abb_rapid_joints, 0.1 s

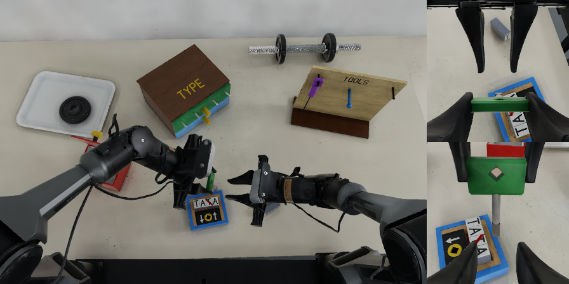R joints 20 88 -19 -76 -52 28, 186 -61 113, 16 84 -51, 98 -19 0, 33. L joints -37 91 -56 -47 50 93, 196 -1 158, -12 -61 -79, -98 20 -1, 46. Camera -1 -4 865, 38 -2 -92, -3 -100 1
T_ROB_R: MoveAbsJ [20.2,87.7,-18.6,-75.6,-51.9,27.8], vmax, fine, tool0;
T_ROB_R: g_MoveTo 33.3;
T_ROB_L: MoveAbsJ [-36.9,90.9,-55.6,-47.1,49.6,93.4], vmax, fine, tool0;
T_ROB_L: g_MoveTo 45.9;

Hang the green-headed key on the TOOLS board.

T_ROB_R: MoveAbsJ [20.3,87.6,-18.6,-75.6,-51.9,28.0], vmax, fine, tool0;
T_ROB_R: g_MoveTo 32.5;
T_ROB_L: MoveAbsJ [-36.7,90.9,-55.3,-47.9,48.9,93.7], vmax, fine, tool0;
T_ROB_L: g_MoveTo 35.5;
